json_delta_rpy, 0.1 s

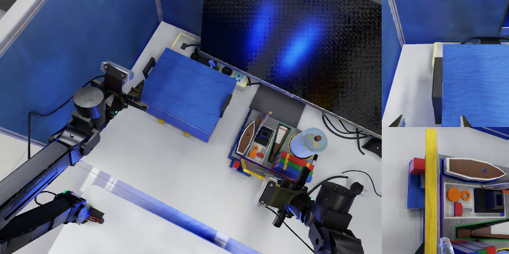R 309 -170 130, 36 55 -75, 91 -2 42, 7. L 404 293 184, 93 -4 -37, -4 -100 0, 38. Camera 176 10 828, 25 12 -96, 42 -91 0

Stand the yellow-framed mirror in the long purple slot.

{"right": {"position": {"x": 3.9, "y": -0.9, "z": 1.0}, "rotation": {"roll": 0.1, "pitch": 2.1, "yaw": 0.0}, "grip": 0.00}, "left": {"grip": 0.43}}
